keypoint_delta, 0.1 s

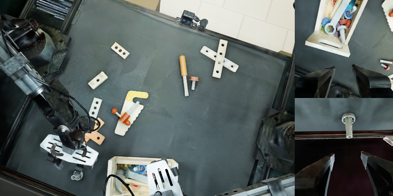R -233 667 -92, -23 77 -59, 94 1 -35, 45. L 67 574 -103, 18 97 15, -33 -8 94, 31. Camera 779, 0 98 18, 100 0 0

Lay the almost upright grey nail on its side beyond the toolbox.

R503492499497500499506498497 L477527490509496506512496517
